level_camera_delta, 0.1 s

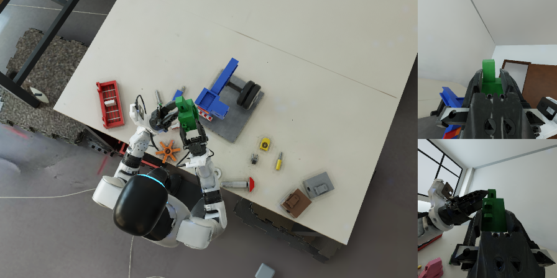R -61 1150 322, -29 -60 74, 95 -26 16, 46. L -99 1115 363, 67 -69 28, 4 -35 -94, 36. Camera 1398, 0 97 23, 100 0 0

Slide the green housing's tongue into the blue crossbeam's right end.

R500498499501500500456 L493505500500499500501
